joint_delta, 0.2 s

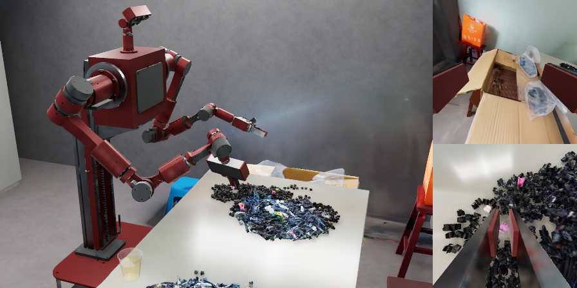R joints 138 -95 -116 -75 40 97 -37, 459 -4 36, 12 49 -86, 97 -26 -1, 12. L joints -68 -97 106 -142 20 51 -23, 465 421 116, 94 0 -34, 10 -95 28, 92. Camera 983 -1680 849, -32 88 -34, 94 34 0

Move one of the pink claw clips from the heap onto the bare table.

R495504504494505494495494 L500500500500500500500499
